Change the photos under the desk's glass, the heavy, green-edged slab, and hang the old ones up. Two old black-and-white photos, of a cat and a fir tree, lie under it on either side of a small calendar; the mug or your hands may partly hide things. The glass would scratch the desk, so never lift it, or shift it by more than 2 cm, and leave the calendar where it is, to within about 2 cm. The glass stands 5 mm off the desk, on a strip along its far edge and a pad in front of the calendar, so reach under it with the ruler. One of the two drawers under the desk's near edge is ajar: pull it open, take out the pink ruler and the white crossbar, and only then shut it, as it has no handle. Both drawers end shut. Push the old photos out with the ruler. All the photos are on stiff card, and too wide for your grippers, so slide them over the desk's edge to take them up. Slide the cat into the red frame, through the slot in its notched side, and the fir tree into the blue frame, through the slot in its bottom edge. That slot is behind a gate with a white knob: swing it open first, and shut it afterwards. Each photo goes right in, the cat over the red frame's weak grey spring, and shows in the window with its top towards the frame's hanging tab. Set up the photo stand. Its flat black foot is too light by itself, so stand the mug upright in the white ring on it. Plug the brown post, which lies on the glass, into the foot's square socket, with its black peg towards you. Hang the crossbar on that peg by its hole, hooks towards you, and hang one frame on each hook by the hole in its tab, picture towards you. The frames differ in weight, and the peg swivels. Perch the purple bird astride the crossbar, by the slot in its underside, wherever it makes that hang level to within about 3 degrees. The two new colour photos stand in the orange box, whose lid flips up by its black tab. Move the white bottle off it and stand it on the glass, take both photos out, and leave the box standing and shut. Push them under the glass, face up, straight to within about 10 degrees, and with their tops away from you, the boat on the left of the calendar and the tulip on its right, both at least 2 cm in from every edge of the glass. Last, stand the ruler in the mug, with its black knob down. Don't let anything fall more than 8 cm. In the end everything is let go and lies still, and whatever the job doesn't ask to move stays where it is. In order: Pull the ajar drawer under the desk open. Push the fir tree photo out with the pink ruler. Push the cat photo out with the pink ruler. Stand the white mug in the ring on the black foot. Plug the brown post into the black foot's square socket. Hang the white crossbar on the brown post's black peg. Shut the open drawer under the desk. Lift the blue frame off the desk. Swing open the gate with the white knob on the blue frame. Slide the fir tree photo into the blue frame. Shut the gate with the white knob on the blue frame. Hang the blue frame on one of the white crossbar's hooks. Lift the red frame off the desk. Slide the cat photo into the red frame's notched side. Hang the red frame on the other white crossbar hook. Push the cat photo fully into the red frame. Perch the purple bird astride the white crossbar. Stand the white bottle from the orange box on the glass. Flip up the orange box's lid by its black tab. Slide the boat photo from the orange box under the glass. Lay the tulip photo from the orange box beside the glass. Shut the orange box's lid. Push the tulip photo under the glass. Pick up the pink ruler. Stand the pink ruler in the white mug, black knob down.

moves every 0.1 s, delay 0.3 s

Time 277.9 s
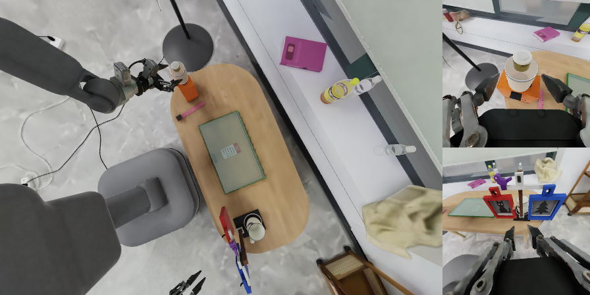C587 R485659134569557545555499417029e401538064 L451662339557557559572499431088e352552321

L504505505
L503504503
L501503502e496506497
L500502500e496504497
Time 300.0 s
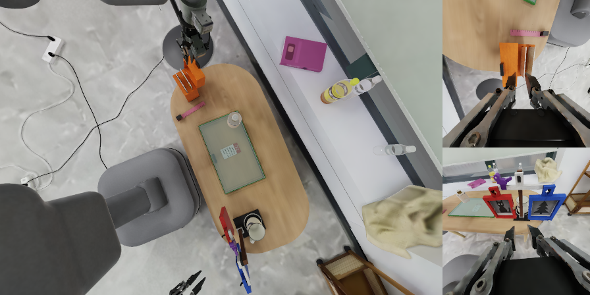C587 R485659134569557545555499417029e401538064 L462662347478596485420473447020e401560327

L490510492
L490509494499500501500e499492502
L492507495e502490502
L493505500
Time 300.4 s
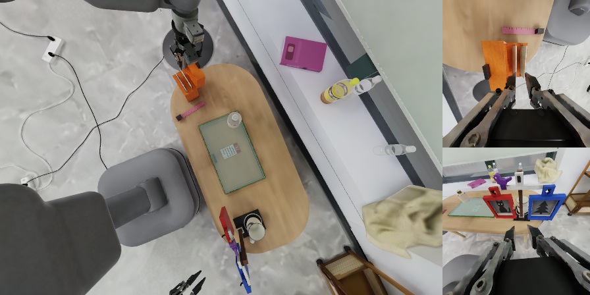C587 R485659134569557545555499417029e401538064 L456665343476596485419472448020e395558328

L495504499
L495505497
L494506496
L495505497e502494501
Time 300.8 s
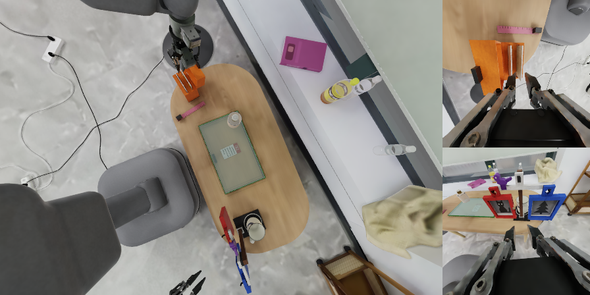C587 R485659134569557545555499417029e401538064 L453667342476596485419471448020e394555329

L497503498e504494501
L499500502
hold
hold
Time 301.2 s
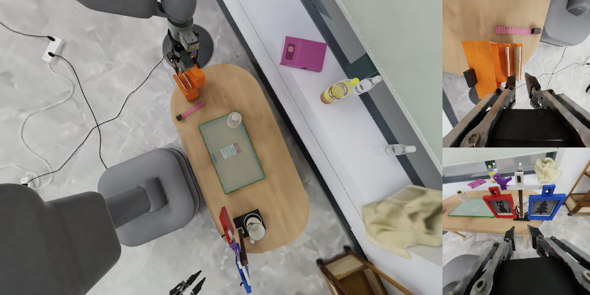C587 R485659134569557545555499417029e401538064 L451669340476596484420471448020e394555329

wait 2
L499503499503500497500
L498506498505500493500
L494507494505500491500
L495507492505501491500
L496506491505501491500
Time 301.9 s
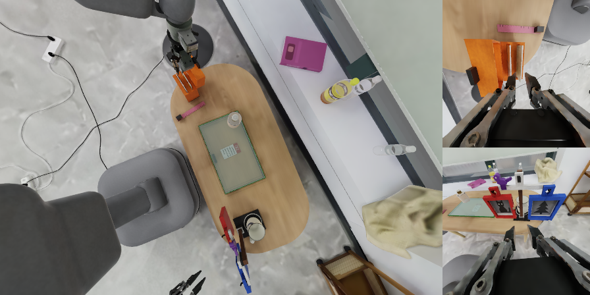C587 R485659134569557545555499417029e401538064 L452670341479597488419476447020e391553329

L496506491505501491500
L495511493504501493500
L496516494502501495500
L497515495501500497500
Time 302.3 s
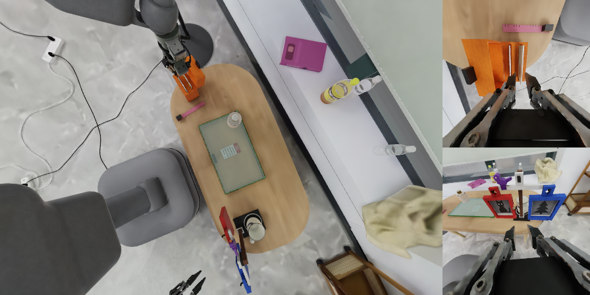C587 R485659134569557545555499417029e401538064 L450672340493600496417492445020e381551329

L496512497
L498510498
L499509499
L499509499
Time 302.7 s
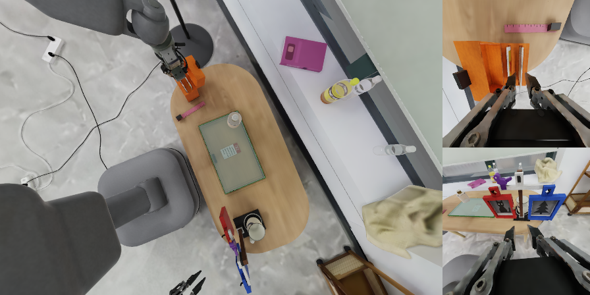C587 R485659134569557545555499417029e401538064 L450677338500600500416500445020e377550329

L499509499
L499509499
L499507499
L499504499
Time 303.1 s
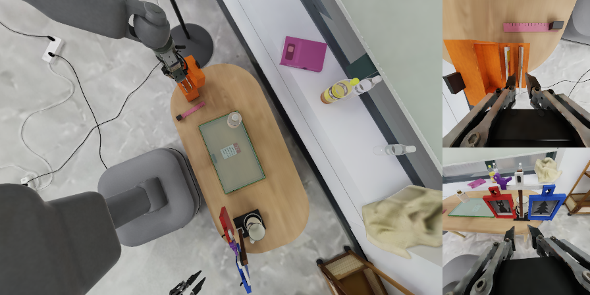C587 R485659134569557545555499417029e401538064 L450680338500600500416500445020e377552329

L499502499
L500502499
L500502499
L500501499
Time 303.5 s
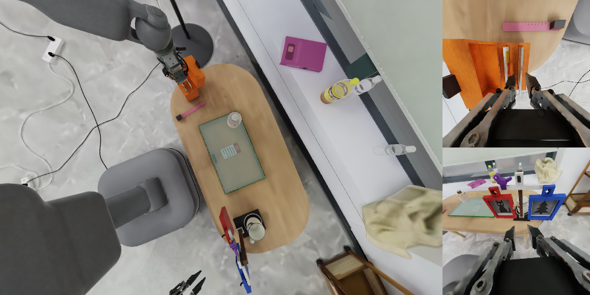C587 R485659134569557545555499417029e401538064 L449682338500600500416500445020e378552329

L499501499
L499501499
L499501499
L499501499
L499501498
hold
hold
hold
L500501499500500500480
L500500500500500500480
L500500500500500500488
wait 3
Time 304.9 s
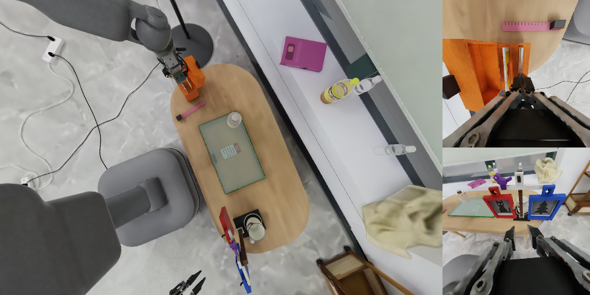C587 R485659134569557545555499417029e401538064 L449683338500600500416500445003e378553329

L500483500
L500466500
L503453501
L505448500
L505447500
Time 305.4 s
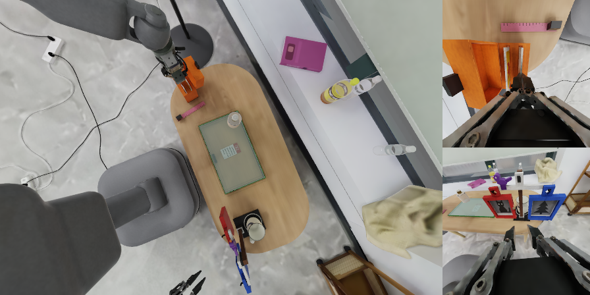C587 R485659134569557545555499417029e401538064 L448679338499600499416499445003e377551329

L505448500
L506455500
L506461500
L510482486497495497498
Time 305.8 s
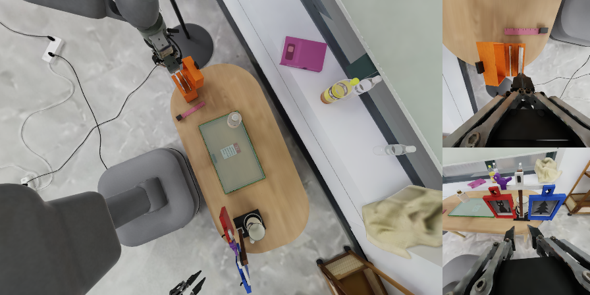C587 R485659134569557545555499417029e401538064 L448659338498600499416498445003e369544328

L516499474493491495498
L510504479494494497498
L510505480494494497498
L514508473492491496498
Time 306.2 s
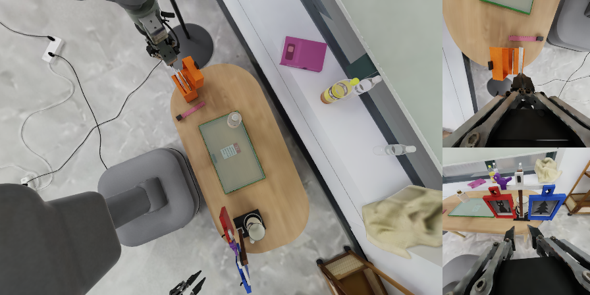C587 R485659134569557545555499417029e401538064 L451648334502600496419499441003e366541328

L512509474493492497498
L511509474493492496498
L513510470491489495498e497508499
L507508478493492497498e498508499
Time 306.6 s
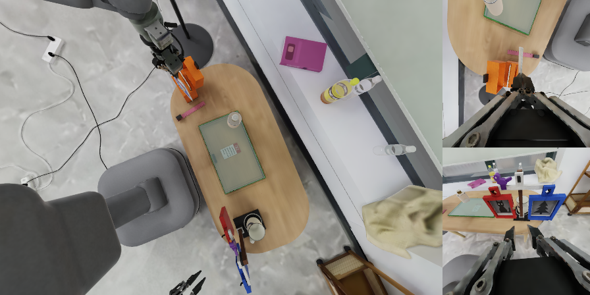C587 R485659134569557545555499417029e401538064 L456651324508599486427496432003e367543328

L506509479493492497498
L509510475490489495498
L504513475489487494498
L500514479489486494498
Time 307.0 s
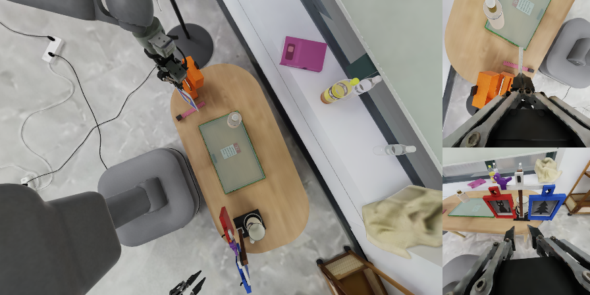C587 R485659134569557545555499417029e401538064 L460654313517596477436492423003e366545327

L496514481489487495498
L495515482489488496498
L495514483489487496498
L496515484489486495498
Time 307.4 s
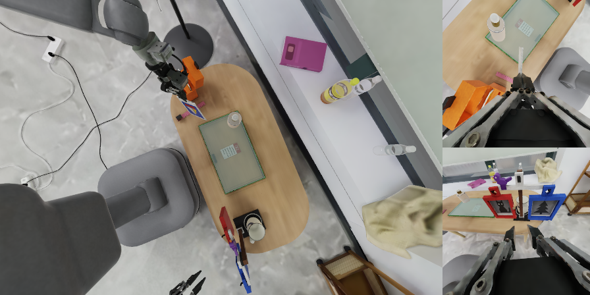C587 R485659134569557545555499417029e401538064 L464659303531589466451484414003e363545326

L495516484489487495498
L494516484489487496498
L495516484489486496498
L496516482488487495498
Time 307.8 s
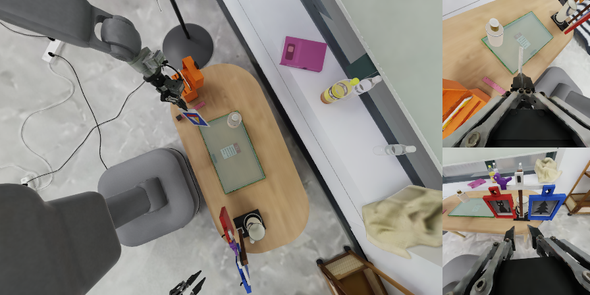C587 R485659134569557545555499417029e401538064 L464664295546579459466473410003e361545326

L495517481488487495498
L495517483489487495498
L494517481489487496498
L495517482489487496498
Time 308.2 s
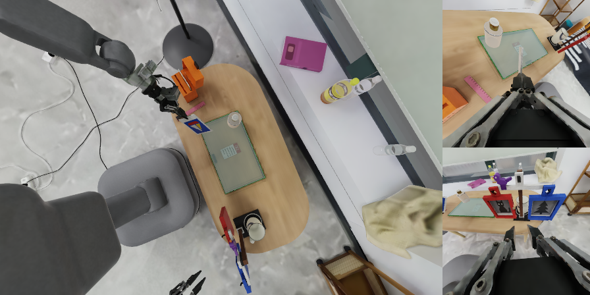C587 R485659134569557545555499417029e401538064 L464669288561566457481459411003e361548325

L496516482489487495498
L495516482488487495498
L495517481488487495498
L495517482489487495498
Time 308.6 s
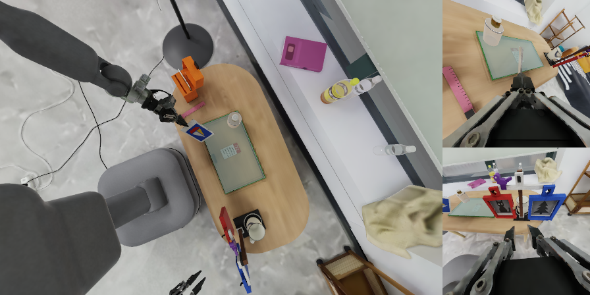C587 R485659134569557545555499417029e401538064 L464674281575554461495446416003e363556324

L495516481489487495498e493536483
L495516482489487495498e489538479
L497515484489487495498
L498516484489487495498
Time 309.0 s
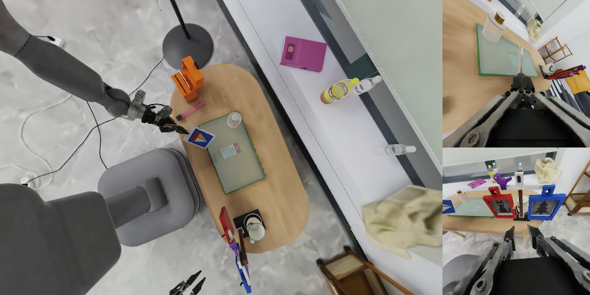C587 R485659134569557545555499417029e401538064 L463679273586540468505432427003e364568321

L498515484489486494498
L497516483489487495498e481539461
L496516484489487495498e477537456
L497515488489485495498
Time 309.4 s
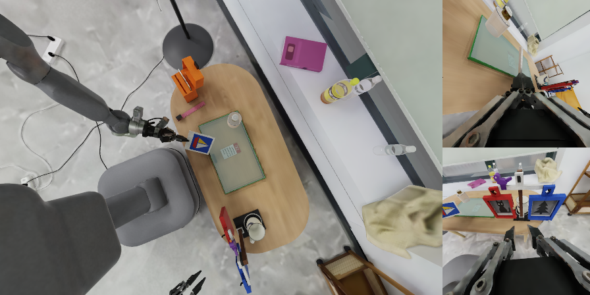C587 R485659134569557545555499417029e401538064 L463684265594528480512420442003e361583311

L495516488489486495498
L495516489489486494498e485530447
L491518493490486495498e483526443
L487517498490485496498
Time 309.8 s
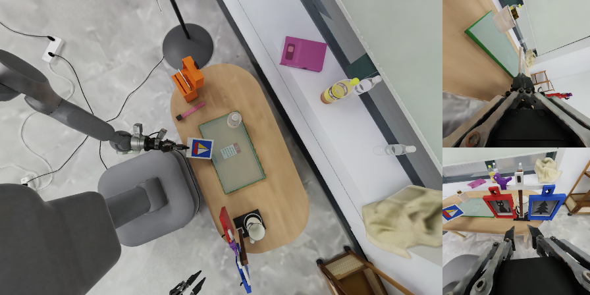C587 R485659134569557545555499417029e401538064 L462689258598517495514410459003e355598294

L482518503489485496498
L481517503489486495498
L481516504491488496498
L483514505493491497498e498507465
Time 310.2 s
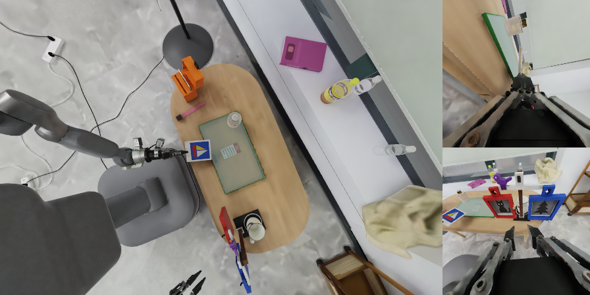C587 R485659134569557545555499417029e401538064 L459695254599509513512403478003e351608273

L486511506495493498498e498505471
L488509507496493499498
L491506505497495499498
L493505503497496499498
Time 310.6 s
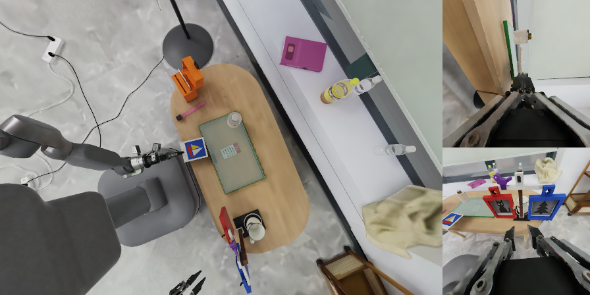C587 R485659134569557545555499417029e401538064 L453699254596505527507401493003e352613258

L493505503497496499498
L493505502497495499498
L493505502497495499498
L495504501498497499498
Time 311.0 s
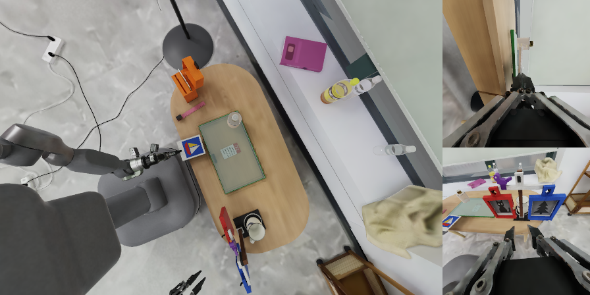C587 R485659134569557545555499417029e401538064 L450701256594504533505400498003e352614252

L497502501
hold
hold
hold
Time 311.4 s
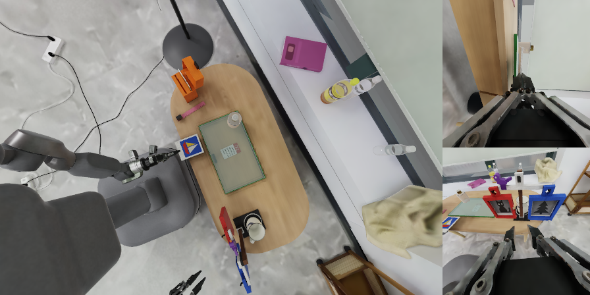C587 R485659134569557545555499417029e401538064 L447703256592504538504400502003e354615248

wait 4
L500506501
L500510501
L500511502
L499509502
L499509502
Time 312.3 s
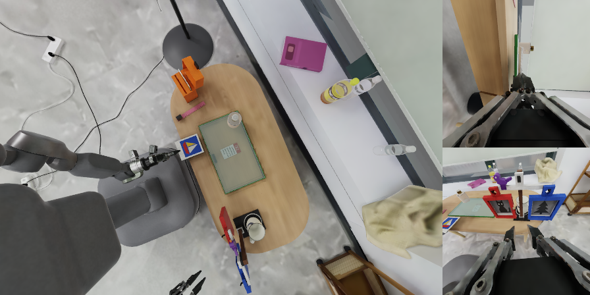C587 R485659134569557545555499417029e401538064 L447704256592504538503400502003e355616247

L499509501
L499509501
L500507502
L502505502
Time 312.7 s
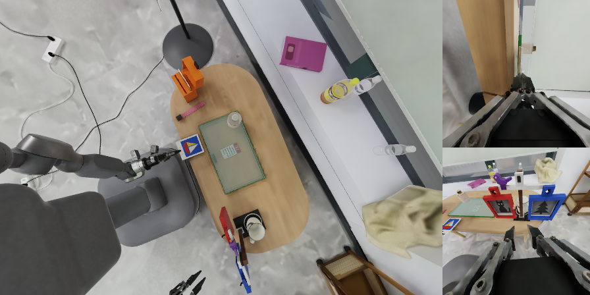C587 R485659134569557545555499417029e401538064 L447707256592504538503400502003e360618245

L502502502
hold
hold
hold
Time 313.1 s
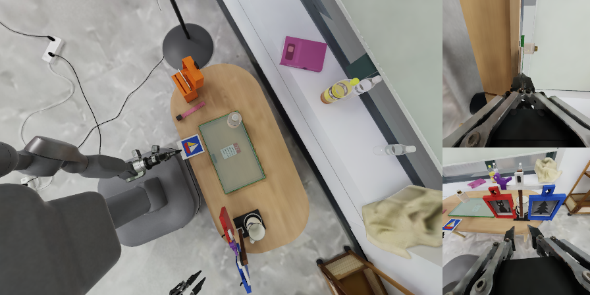C587 R485659134569557545555499417029e401538064 L448709257592504538503400502003e363619244

L499501500500500500540
L499501500500500500540
L500500500500500500540
L500500500500500500532
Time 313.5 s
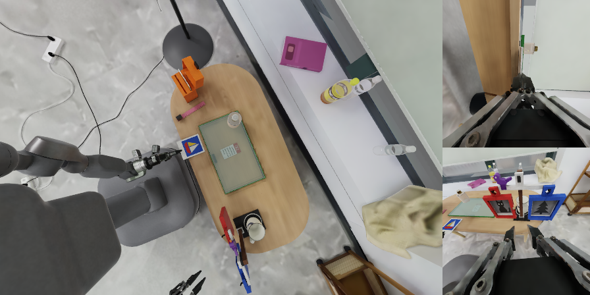C587 R485659134569557545555499417029e401538064 L448709257592504538503400502006e363619244

L500499500500500500520
L500499500500500500511
hold
hold
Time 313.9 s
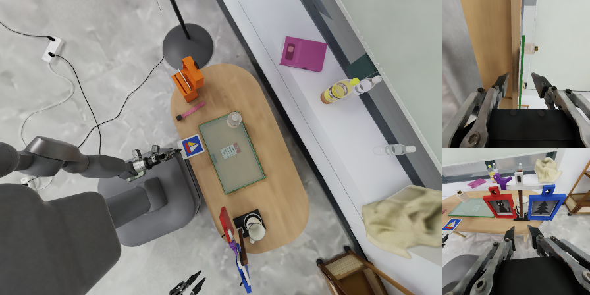C587 R485659134569557545555499417029e401538064 L448710257592504538503400502053e363619244

hold
hold
L500502500498500505500
L501503500496500510500
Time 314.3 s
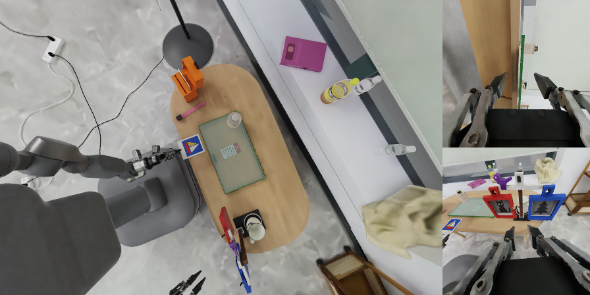C587 R485659134569557545555499417029e401538064 L448710257592504538503400502060e362619244

L501498498494500511500
L504496495493500512500
L505496495493500513500
L505496495492500513500
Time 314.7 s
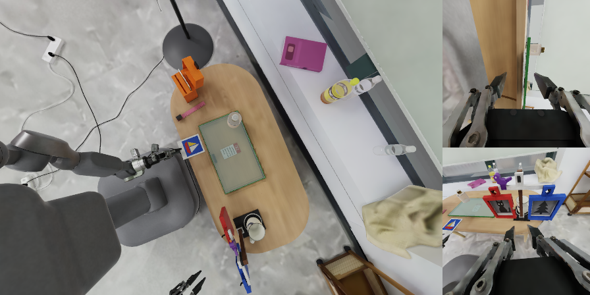C587 R485659134569557545555499417029e401538064 L447712258591516538515401505060e355616249

L505496495492500513500
L505496495493501513500
L506498496494501511500e489490509
L507500496495500508500e492494499
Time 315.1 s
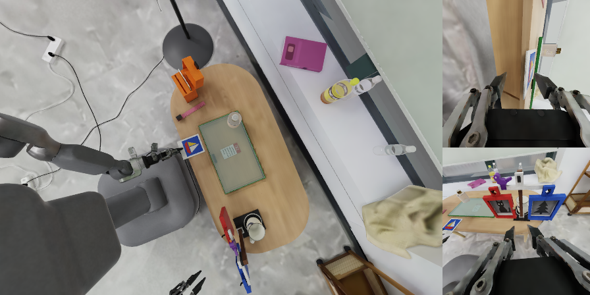C587 R485659134569557545555499417029e401538064 L447714258585539536536408515060e344608259

L504500500497499504500
L505501500
L503505502
L503507501e501504487
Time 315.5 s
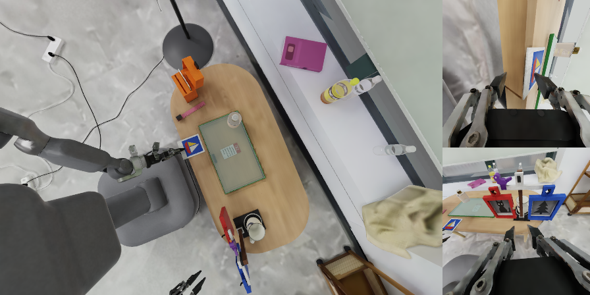C587 R485659134569557545555499417029e401538064 L448715257578554532550416522060e340605264

L503506500e499504485
L499504501
L499503501
L499502500
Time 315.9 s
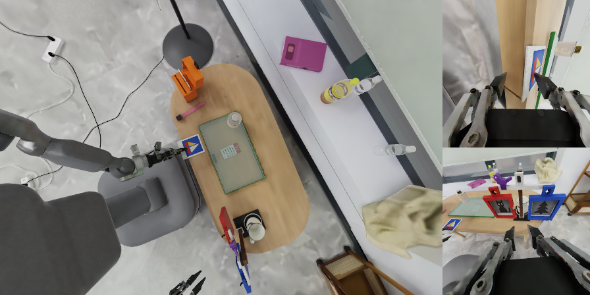C587 R485659134569557545555499417029e401538064 L450716257578554531550416521060e340605262

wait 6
L506501502
L512501505
L517501507
L517501507e505505493
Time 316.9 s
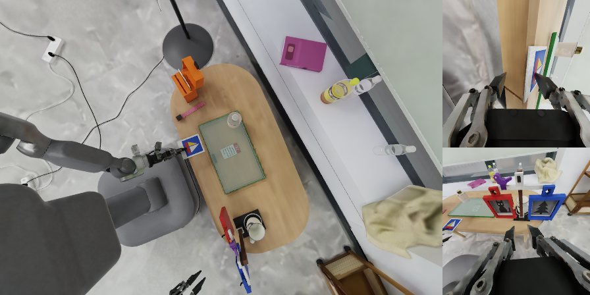C587 R485659134569557545555499417029e401538064 L450717257578554531550416522061e340606261

L516501506e504505490
L514501507
L514501508
L516500508
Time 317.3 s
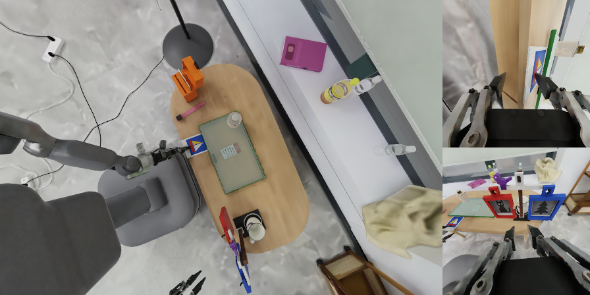C587 R485659134569557545555499417029e401538064 L456717260578554531550416521062e342607260

L510496505
L503492502e495498494
L489491496e486493488
L480494491
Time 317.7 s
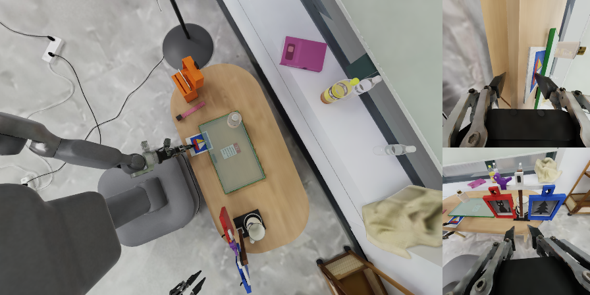C587 R485659134569557545555499417029e401538064 L461717262578555531550416522062e344609259

L479497489
L490497494
L493496496
L493496496e492496489
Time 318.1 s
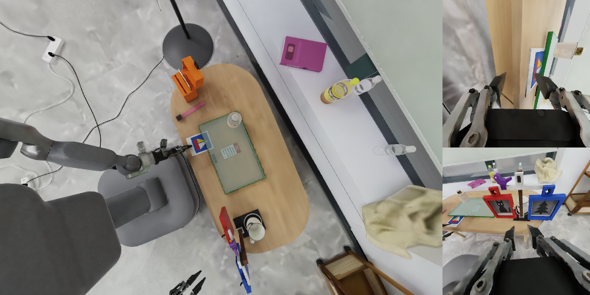C587 R485659134569557545555499417029e401538064 L456715260577555531551417522062e340606257

L491497495e492496488
L492498496
L494497497
L496496496
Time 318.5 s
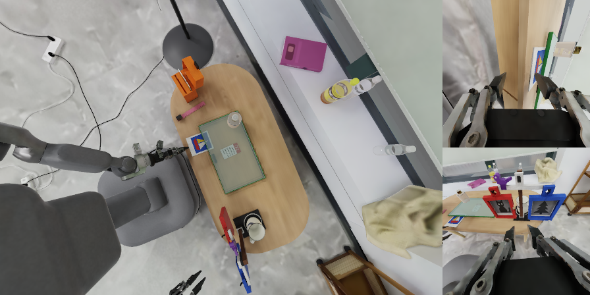C587 R485659134569557545555499417029e401538064 L452715258577555531551417522062e337605254

L496497496
L496496497
L498497498
L500497499e498499493
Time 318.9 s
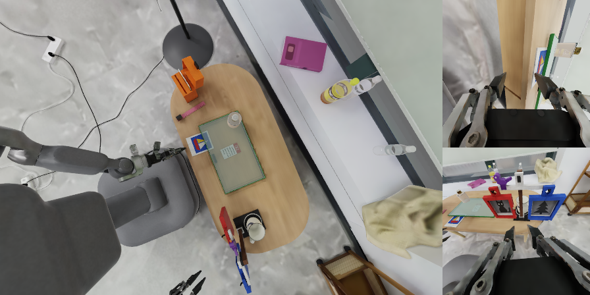C587 R485659134569557545555499417029e401538064 L449715257577555531551417522062e335603252

L502497499e499500494
L501498499
L502497500
L502497499
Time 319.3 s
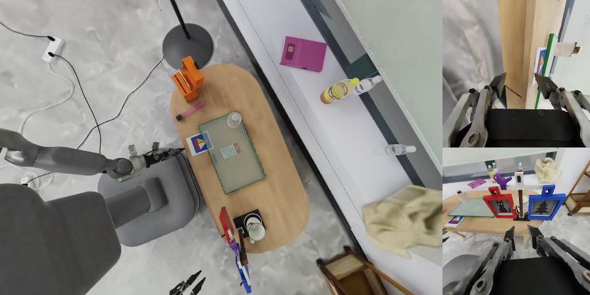C587 R485659134569557545555499417029e401538064 L447715257577555531551416522062e334603251

L502497499
L502498500
L502498500
L502498500
L502497500
L502498500
L502498499
L502498500
L502498500
L502498499
L502498499
L502498500
L502498500
L502498500
L502498500
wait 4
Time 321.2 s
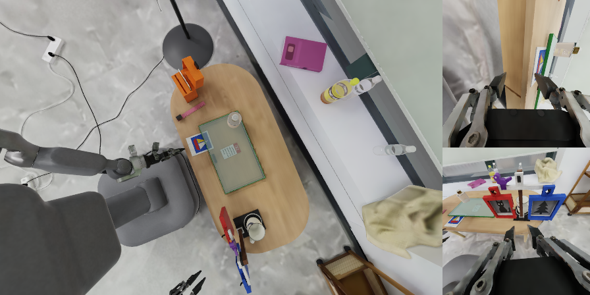C587 R485659134569557545555499417029e401538064 L448714257578555531550416522062e334603251

L492494500503502500460
L485488501505505499460
L487489508508509500465
L496490516511513501483
L502489521512514500493
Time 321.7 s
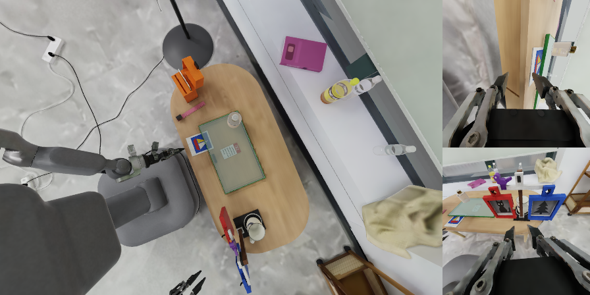C587 R485659134569557545555499417029e401538064 L447712257579553531550415518043e333602253

L503489521512514500500e498491521
L503490520512514500500e498491519
L501490523512513500500
L501491523512513500500
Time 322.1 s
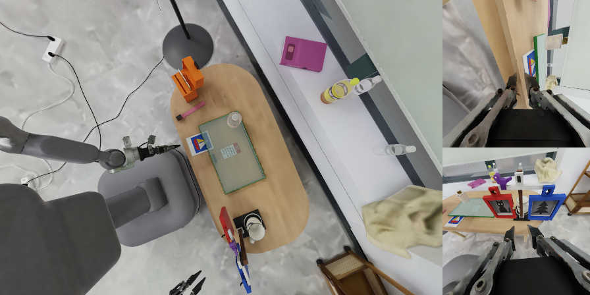C587 R485659134569557545555499417029e401538064 L445707263584549524552414495017e331597263

L503490522512514500500
L503490520512514500500
L503490521512514500500
L503490520512514500500
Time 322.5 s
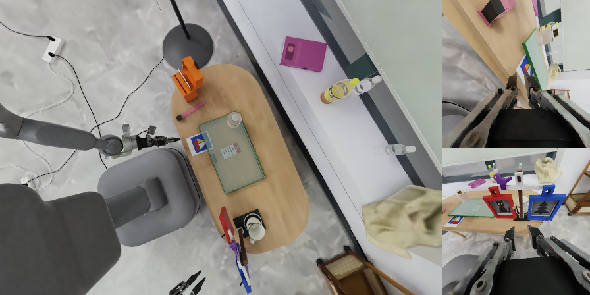C587 R485659134569557545555499417029e401538064 L446703272588546516548418470017e331593272

L502490521512514500500e503487521
L501490520512514500500e503487519
L501491524512514500500
L501492525512514501500
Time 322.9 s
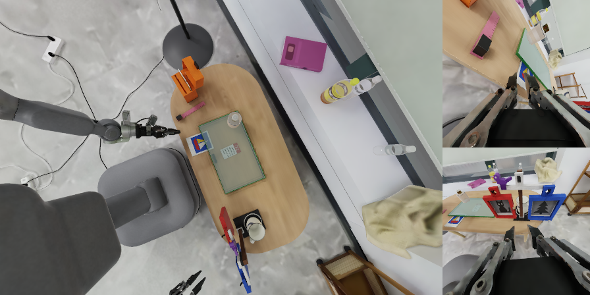C587 R485659134569557545555499417029e401538064 L447699280590544505539425446017e333588284

L502491525513513501500
L502491523513513500500
L502491523512514500500
L501491524512514500500
